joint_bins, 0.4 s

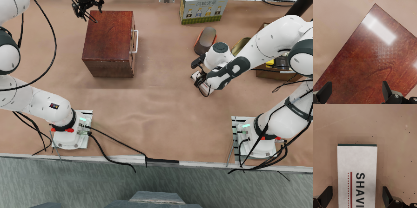R joints 45 11 -1 -154 1 165 4, 287 -239 17, -1 0 -100, 65 -76 0, 88. L joints -16 -8 0 -120 -2 110 -54, 488 382 331, 0 0 -100, 63 -77 0, 88. Camera -248 27 1080, 34 2 -94, 4 -100 0

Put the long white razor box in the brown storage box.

128 128 128 128 128 128 128 255 128 128 128 128 128 128 128 255
